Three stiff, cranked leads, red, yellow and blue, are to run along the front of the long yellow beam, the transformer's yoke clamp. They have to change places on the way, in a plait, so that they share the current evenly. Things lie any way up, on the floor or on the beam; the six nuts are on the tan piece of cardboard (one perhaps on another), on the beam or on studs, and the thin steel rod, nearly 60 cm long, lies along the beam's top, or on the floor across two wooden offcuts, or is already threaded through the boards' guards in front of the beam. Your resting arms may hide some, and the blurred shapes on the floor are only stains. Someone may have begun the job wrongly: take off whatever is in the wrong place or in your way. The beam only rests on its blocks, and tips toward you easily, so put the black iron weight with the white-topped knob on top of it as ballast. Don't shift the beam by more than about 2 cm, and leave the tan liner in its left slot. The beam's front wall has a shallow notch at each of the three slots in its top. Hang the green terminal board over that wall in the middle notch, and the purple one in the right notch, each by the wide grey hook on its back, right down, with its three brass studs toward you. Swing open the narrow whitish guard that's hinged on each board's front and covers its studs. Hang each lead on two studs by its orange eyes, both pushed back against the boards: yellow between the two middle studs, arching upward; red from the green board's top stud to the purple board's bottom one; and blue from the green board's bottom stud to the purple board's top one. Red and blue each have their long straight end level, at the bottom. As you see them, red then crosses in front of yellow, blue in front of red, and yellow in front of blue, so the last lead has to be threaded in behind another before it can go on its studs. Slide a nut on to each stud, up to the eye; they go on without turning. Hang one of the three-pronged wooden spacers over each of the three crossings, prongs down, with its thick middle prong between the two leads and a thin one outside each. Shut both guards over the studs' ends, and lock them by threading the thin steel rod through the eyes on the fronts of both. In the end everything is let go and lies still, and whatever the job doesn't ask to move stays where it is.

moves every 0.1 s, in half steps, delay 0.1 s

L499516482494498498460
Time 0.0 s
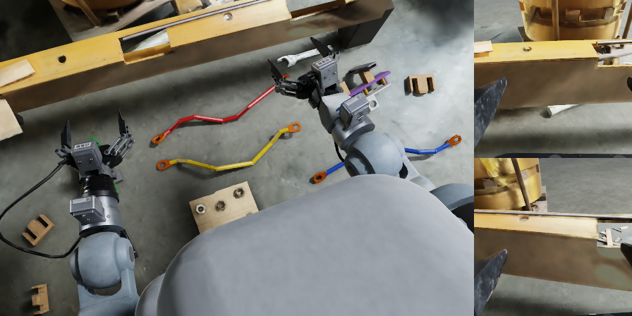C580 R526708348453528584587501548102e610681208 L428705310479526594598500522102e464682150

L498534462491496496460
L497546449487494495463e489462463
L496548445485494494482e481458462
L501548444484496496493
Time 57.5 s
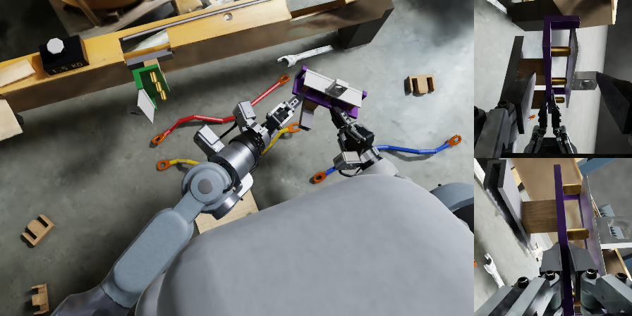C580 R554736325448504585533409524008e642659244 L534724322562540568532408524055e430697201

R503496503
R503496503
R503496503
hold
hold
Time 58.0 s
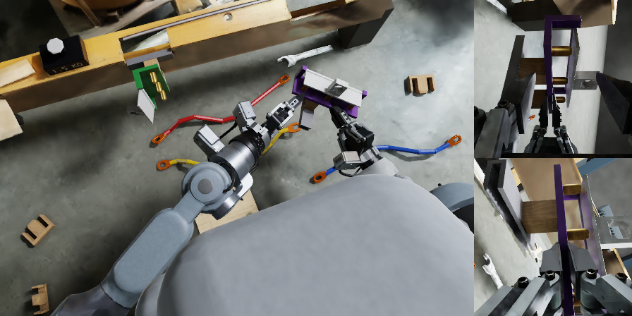C580 R555736325448503585533408523008e642659245 L534724322562540568532408524055e430697202

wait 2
L514512519
L525522534500502500500
L520518525
L517518522
L521516522
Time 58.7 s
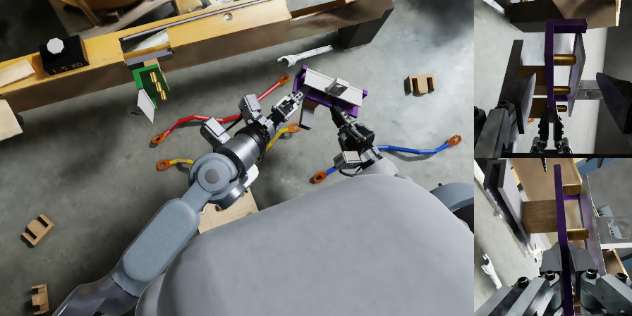C580 R555736326448503585533408523008e642659245 L537727327562539568532408524055e434699206

L522514520
L517514516
L511510509
L510508508
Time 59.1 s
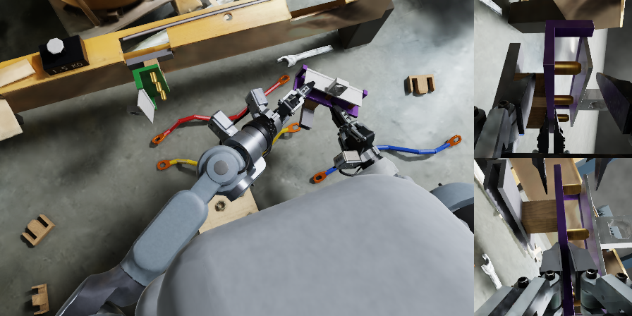C580 R555736326448503585533408523008e642659245 L541729331562539568532408524055e437701209

L510506508
L512506507
L512506507
L511508509
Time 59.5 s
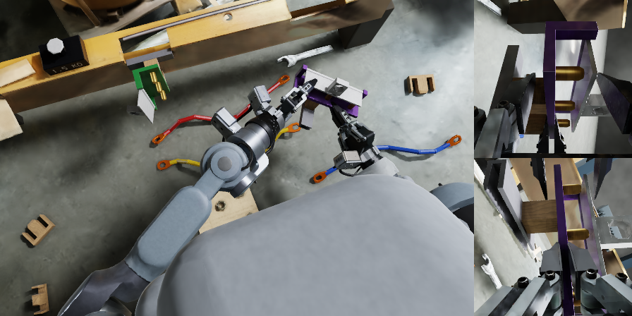C580 R555736326448503585533408523008e642659245 L542730333562539568532408524055e439701211

L510506508e494498519
L506504502e491496516
hold
hold
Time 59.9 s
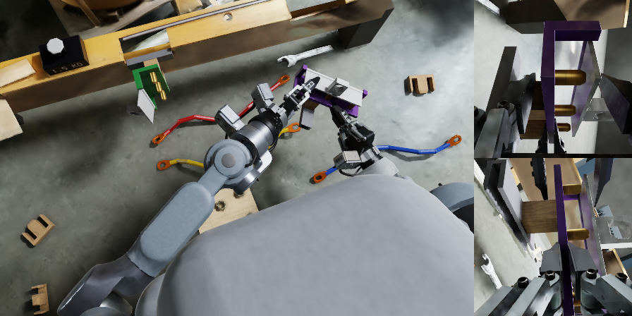C580 R555736326448503585533408523008e642659245 L544731334562539567532408524055e439701214

hold
L499500497501502503460
L500500500501500503460
L500500500500500500460
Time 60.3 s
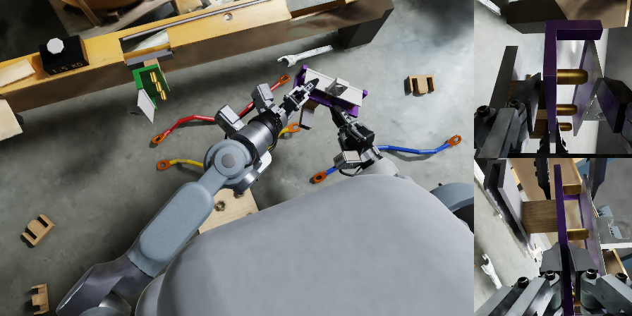C580 R555736326448503585533408523008e642659245 L544731334562540567532408524042e438701214

L501502498500500500463
L501502498500500500463
L501502498500500500463
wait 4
R500500500500500500540
R500500500500500500540
